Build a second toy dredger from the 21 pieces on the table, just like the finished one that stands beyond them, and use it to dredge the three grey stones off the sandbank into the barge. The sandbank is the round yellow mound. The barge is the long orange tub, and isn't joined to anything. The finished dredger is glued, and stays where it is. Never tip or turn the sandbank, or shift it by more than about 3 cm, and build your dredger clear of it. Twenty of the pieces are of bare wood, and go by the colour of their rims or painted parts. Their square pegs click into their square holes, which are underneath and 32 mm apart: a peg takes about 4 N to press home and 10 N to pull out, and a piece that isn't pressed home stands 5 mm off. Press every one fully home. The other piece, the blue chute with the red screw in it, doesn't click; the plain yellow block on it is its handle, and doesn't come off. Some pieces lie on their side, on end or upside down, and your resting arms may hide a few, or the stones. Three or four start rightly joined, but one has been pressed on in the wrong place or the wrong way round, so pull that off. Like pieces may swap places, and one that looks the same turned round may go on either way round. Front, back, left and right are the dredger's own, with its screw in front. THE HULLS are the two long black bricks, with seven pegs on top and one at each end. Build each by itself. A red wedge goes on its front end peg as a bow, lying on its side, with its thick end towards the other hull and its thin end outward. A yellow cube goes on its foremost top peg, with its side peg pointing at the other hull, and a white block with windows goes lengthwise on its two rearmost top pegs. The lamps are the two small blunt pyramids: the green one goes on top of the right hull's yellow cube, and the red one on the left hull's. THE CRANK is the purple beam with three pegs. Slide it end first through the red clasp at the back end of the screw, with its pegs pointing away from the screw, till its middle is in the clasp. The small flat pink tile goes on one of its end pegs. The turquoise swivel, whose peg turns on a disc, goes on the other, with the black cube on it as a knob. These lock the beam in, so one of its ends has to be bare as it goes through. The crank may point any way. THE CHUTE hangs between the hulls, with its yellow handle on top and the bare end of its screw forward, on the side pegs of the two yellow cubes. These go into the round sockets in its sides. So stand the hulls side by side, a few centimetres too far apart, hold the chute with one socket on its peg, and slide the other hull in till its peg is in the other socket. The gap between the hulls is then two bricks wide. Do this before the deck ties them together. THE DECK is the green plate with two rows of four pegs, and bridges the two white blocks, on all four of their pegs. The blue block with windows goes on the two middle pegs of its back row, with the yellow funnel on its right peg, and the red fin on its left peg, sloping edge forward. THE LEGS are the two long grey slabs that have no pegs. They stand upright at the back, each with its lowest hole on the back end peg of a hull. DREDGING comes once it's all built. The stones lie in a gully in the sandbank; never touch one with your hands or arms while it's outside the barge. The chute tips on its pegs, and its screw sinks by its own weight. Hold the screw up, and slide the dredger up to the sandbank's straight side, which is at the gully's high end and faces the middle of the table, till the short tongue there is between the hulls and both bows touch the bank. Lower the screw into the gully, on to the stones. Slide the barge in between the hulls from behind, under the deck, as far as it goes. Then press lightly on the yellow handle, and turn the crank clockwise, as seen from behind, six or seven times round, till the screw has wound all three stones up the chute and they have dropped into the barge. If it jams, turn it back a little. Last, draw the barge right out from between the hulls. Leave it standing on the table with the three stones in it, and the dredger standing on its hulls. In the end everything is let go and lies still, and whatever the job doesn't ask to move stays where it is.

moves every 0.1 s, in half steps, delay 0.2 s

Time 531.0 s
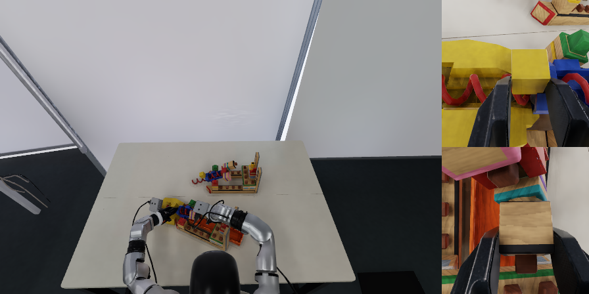C547 R485729357472590534531475592031e531676317 L445734370556547568582458461024e428703294

R469480452 L506518486492504500490
R466472458 L504518487492502500490
R467460471496498504490 L504518487493502501490
R466450480497496506490 L504518487493502501490
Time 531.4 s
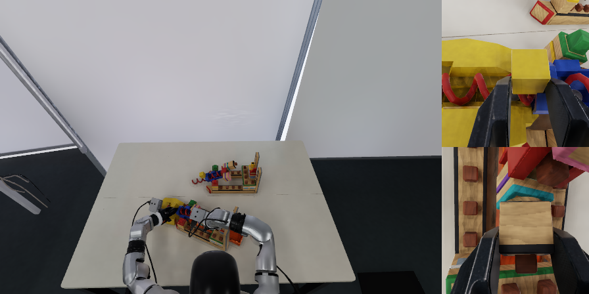C547 R482729350473590535532474591031e531677317 L445734369557547568582457461024e428703294

R476452502 L504518487493504501490
R480450514 L504518487492502500490
R490464521 L504518487492502500490
R495468526 L504520487492504500490
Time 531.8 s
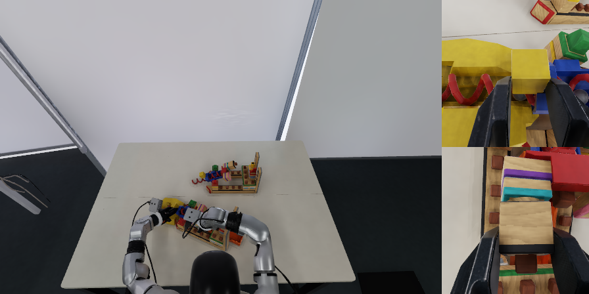C547 R477723346471590531530478593031e528674317 L445734369557547568582458461024e427703294

R497474528 L504518487493504499490
R502484527 L506518489494504500490
R504486527506502500490 L507516487493504501490
R505486532508504500490 L506518489493504501490
